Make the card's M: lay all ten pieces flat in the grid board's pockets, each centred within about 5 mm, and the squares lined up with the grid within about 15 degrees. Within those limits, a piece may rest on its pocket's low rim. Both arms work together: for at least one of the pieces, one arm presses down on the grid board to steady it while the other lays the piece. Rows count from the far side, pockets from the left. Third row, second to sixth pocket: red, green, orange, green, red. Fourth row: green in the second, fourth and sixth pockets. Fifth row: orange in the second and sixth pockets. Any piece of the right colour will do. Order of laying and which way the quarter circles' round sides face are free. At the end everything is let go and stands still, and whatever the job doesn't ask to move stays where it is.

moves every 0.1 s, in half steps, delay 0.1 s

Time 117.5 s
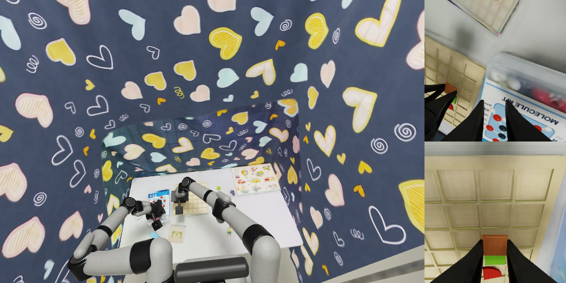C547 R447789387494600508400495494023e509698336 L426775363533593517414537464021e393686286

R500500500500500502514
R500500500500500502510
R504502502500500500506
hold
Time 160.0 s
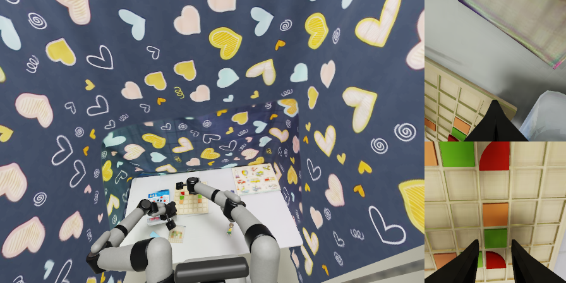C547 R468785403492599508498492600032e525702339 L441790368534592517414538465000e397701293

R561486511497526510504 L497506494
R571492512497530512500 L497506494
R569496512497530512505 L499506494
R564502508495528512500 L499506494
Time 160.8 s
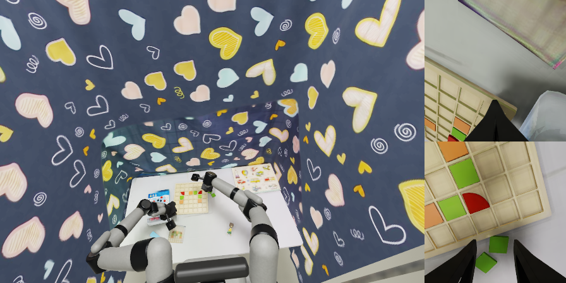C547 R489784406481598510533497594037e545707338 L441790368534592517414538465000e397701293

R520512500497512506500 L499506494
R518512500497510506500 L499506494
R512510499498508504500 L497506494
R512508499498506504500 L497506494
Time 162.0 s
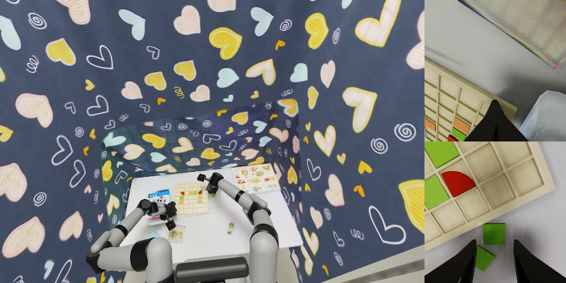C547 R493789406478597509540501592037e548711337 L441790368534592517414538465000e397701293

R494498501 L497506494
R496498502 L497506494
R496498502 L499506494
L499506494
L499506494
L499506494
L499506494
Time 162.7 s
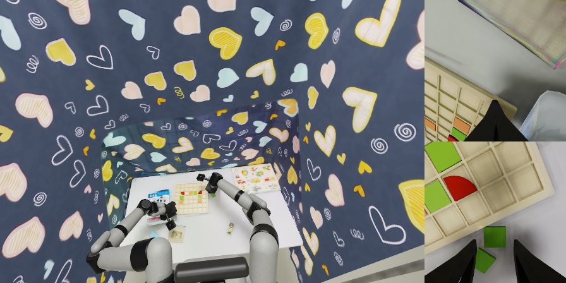C547 R493788406478597509540501592037e547711337 L441790368534592517414538465000e397701293

L497506494
L497506494
R502510500 L499506494
R502520502500496498500 L499506494
R500522500 L497506494
R496516496 L497506494
R495508493498498502495 L499506494
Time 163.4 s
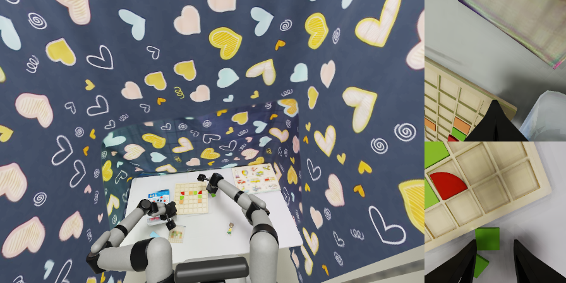C547 R493791407478597510539499592036e546711337 L441790368534592517414538465000e397701293

R496506496498500502495 L499506494
R501506494498500500492 L499506494
R503506494498500500492 L499506494
R504502496500500500492 L499506494
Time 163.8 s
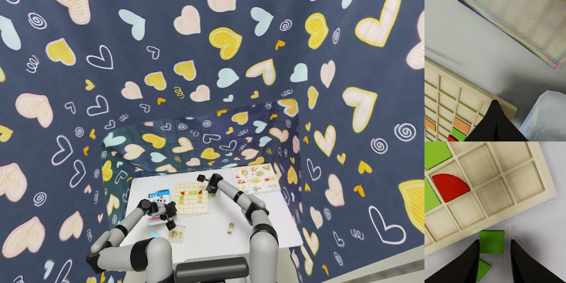C547 R493792407478597510539500592026e546711337 L441790368534592517414538465000e397701293

R506502497500500500492 L499506494
R506498497498500500492 L501506494
R508492497498500500492 L501506494
R506472499500500500495 L500506496
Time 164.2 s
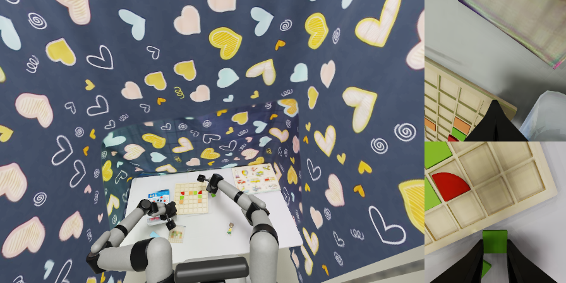C547 R493791407478597510538500592023e547711337 L441790368534592517414538465000e397701293

R504456498498500500495 L500506496
R504466500498500500506 L499506494
R504486500 L497506494
R505502494 L497506494
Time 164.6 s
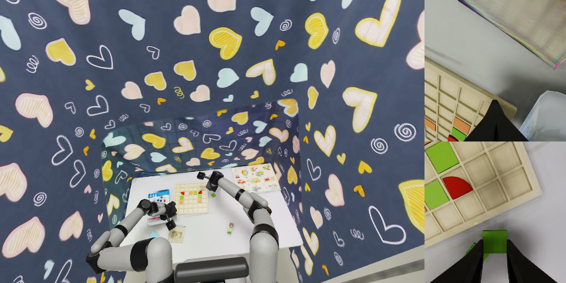C547 R493785408478597510538499593023e548709337 L441790368534592517414538465000e397701293

R505504492 L499506494
R505504492 L499506494
R505504492 L501506494
R505504494 L501506494
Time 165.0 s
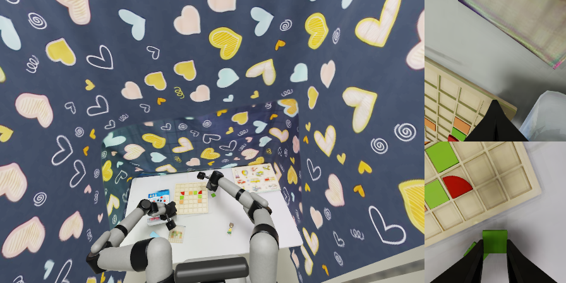C547 R494785407478597510538500592023e549709337 L441790368534592517414538465000e397701293

R500502496 L498506496
L501506494
L499506494
L499506494
L499506494
L499506494
R482500498502494500500 L501506494
R464500497502488500500 L501506494
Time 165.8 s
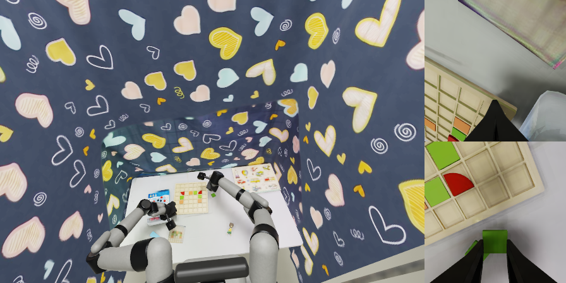C547 R494786406478597509538500593023e548709337 L441790368534592517414538465000e397701293

R448498495502484500500 L500506496
R438492499504482500500 L500506496
R438486503506482503500 L499506494
R440488503506482503500 L497506494
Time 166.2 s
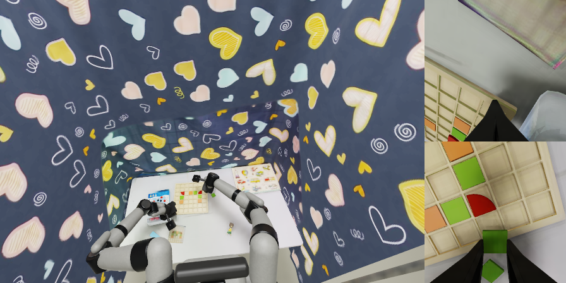C547 R483786404476597506527500596023e543708338 L441790368534592517414538465000e397701293

R442492501504482500500 L497506494
R440492499504482500500 L499506494
R436488500506480501500 L499506494
R438490501506480501500 L500506496
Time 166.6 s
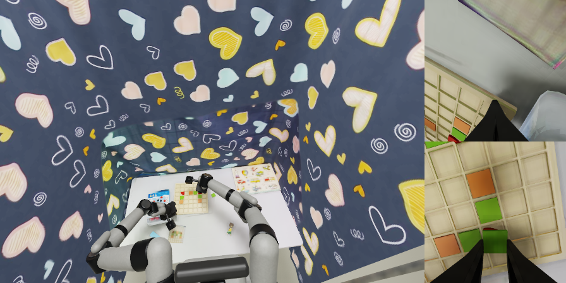C547 R472786404475597505514499599023e535707339 L441790368534592517414538465000e397701293

R440492499504482500500 L500506496
R440494499504482500500 L499506494
R442496499504482502500 L497506494
R448496499504484502500 L497506494
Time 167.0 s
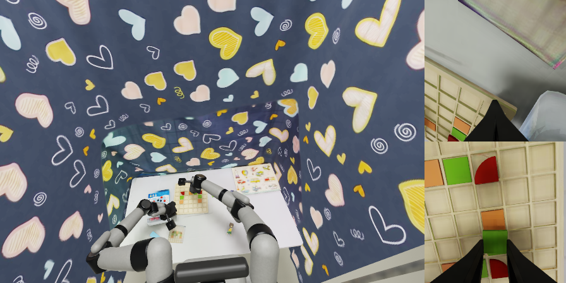C547 R463786403474597503504497600023e528706339 L441790368534592517414538465000e397701293

R460496500502488500500 L499506494
R468500499502492500500 L499506494
R470500499502492502500 L499506494
R474500502504492502500 L501506494
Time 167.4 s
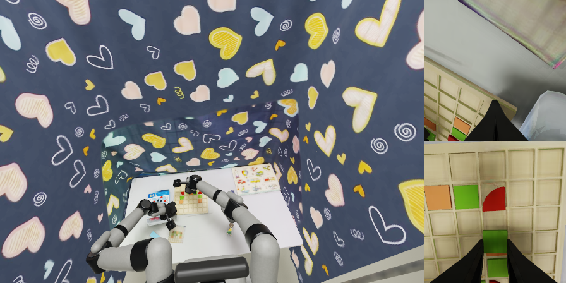C547 R457787403474597503497496600023e521704338 L441790368534592517414538465000e397701293

R480502500 L500506496
R484504499 L501506494
R488504501 L499506494
R492506501 L499506494
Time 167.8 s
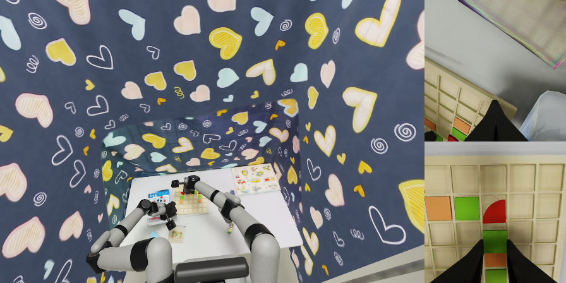C547 R455788402474596503495496600023e519704338 L441790368534592517414538465000e397701293

R496510502 L499506494
R496508502 L499506494
R494502501 L499506494
R494498503 L501506494
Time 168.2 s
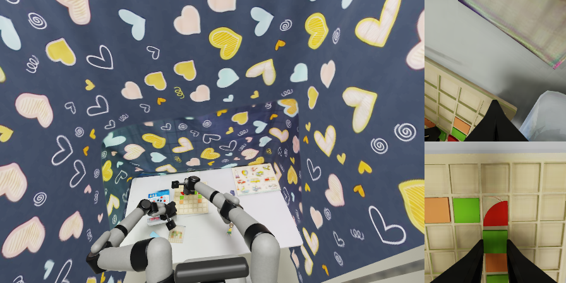C547 R455790402474596502495497600023e518705337 L441790368534592517414538465000e397701293

R494496503 L501506494
R496496504 L501506494
R496498502 L499506494
R496498502 L499506494
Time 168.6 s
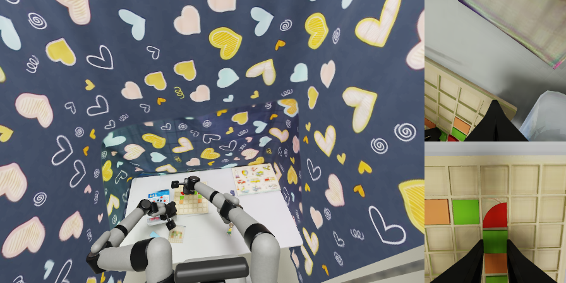C547 R454789402474596503495496600023e517705337 L441790368534592517414538465000e397701293

L501506494
L501506494
L500506496
L501506494
L499506494
L499506494
L499506494
R500500500500498500514 L499506494
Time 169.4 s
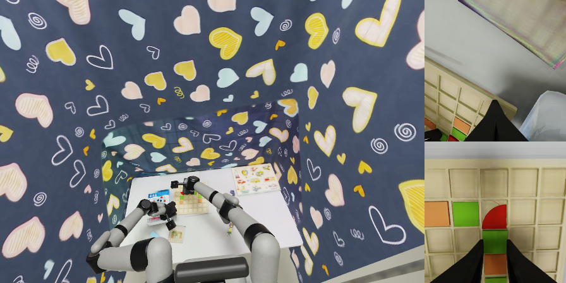C547 R454789402473596503495495600023e517705337 L441790368534592517414538465000e397701293

R500500500500498500508 L500506496
L501506494
L499506494
L497506494
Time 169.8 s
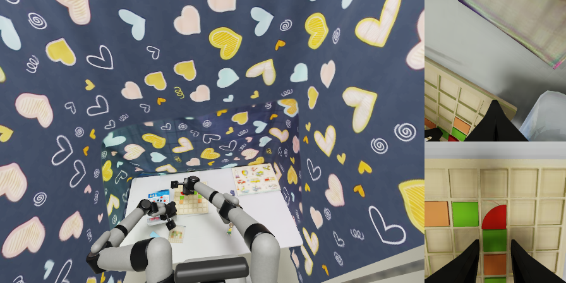C547 R454789403473596503494495600031e518704337 L441790368534592517414538465000e397701293

L499506494
R502490500 L501506494
R500478500 L500506496
R520476498500494496500 L500506496
R542482500501488492500 L497506494
R566492502501488488500 L497506494
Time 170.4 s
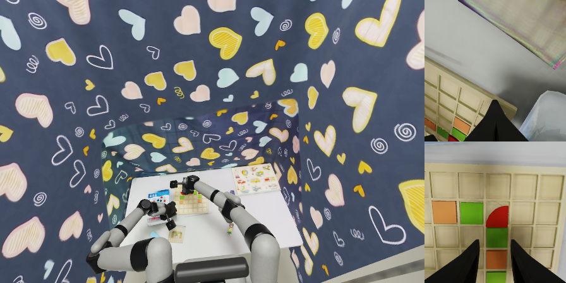C547 R455785401474597502488495599031e522703338 L441790368534592517414538465000e397701293

R574496504501486488500 L499506494
R570494500501484490505 L499506494
R564492500501484490505 L499506494
R564494498501484488506 L499506494
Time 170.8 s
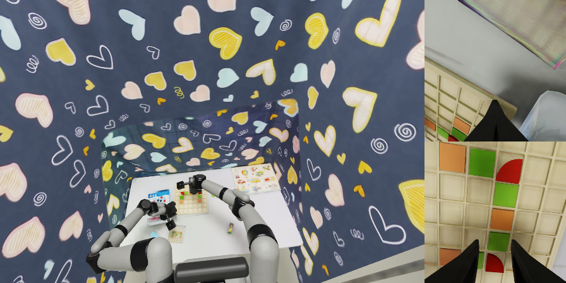C547 R468784402482598501478495597034e532701339 L441790368534592517414538465000e397701293

R564498498501484488500 L501506494
R565498496499484490500 L501506494
R565500496499484490500 L498506496
R565500496501484490500 L499506494
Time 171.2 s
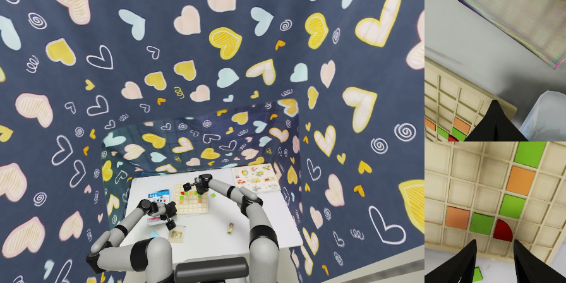C547 R480784401489599500466497594037e541698340 L441790368534592517414538465000e397701293

R565502496501484490500 L499506494
R560504497501484490500 L499506494
R554506499501486490500 L501506494
R542506498501490492500 L501506494
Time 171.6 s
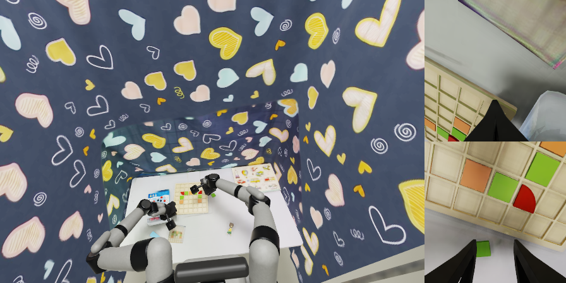C547 R491785400496600499456499590037e547696339 L441790368534592517414538465000e397701293

R530506497501492494500 L499506494
R524506496501492494500 L499506494
R522506496500492496500 L501506494
R518506498500494496500 L501506494
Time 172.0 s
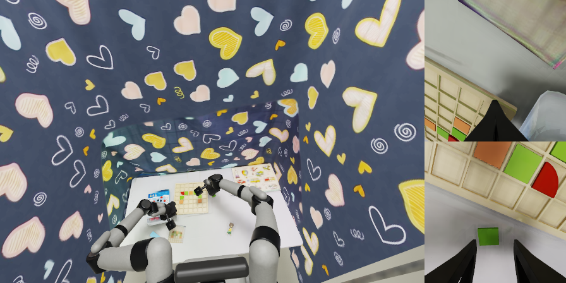C547 R495786400499600500451500587037e549695339 L441790368534592517414538465000e397701293

R518504500 L501506494
R510506499 L499506494
R508510499 L498506496
R504512498 L501506494
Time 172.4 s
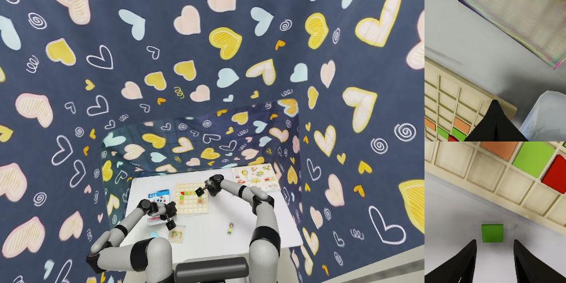C547 R497787400500600500450500587037e550695339 L441790368534592517414538465000e397701293

R504512498 L499506494
R502510496 L499506494
R496506496 L499506494
R496504498 L499506494
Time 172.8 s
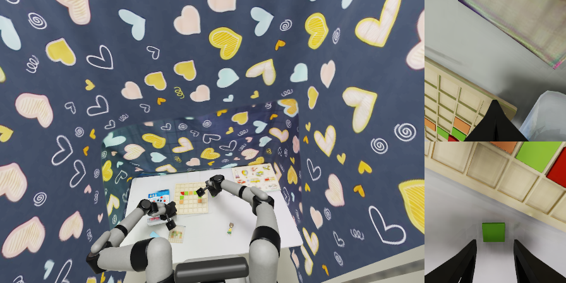C547 R498788400500600500451500587037e550696339 L441790368534592517414538465000e397701293

R498504498 L499506494
R498504498 L501506494
R498502498 L501506494
R498502498 L501506494
L501506494
L501506494
L499506494
L499506494
L501506494
L501506494
R498510498500498500500 L501506494
R498520498500496500500 L501506494
R498522496 L499506494
R500516498 L498506496
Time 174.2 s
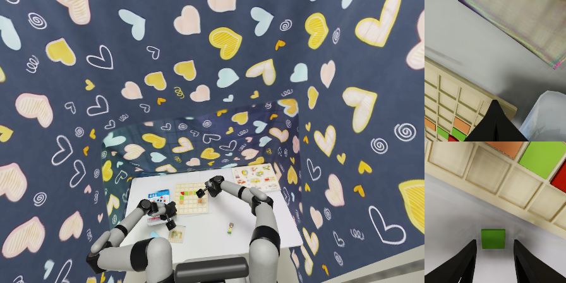C547 R497792399500600500449500586037e549697338 L441790368534592517414538465000e397701293

R500506500500500500495 L501506494
R500502502500500500495 L499506494
R500500502500500500492 L499506494
R500500502500500500492 L499506494
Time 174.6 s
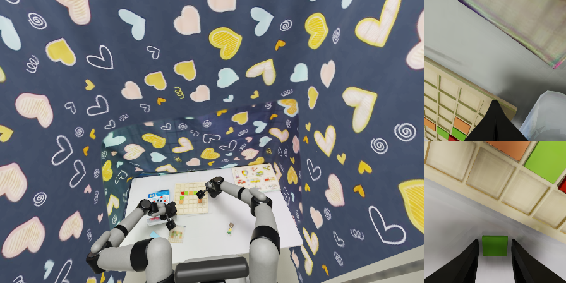C547 R497792399500600500448500586031e548698338 L441790368534592517414538465000e397701293

R500494500500502500492 L499506494
R502488500498502500492 L501506494
R504478500500502500492 L501506494
R502468500500500500492 L501506494
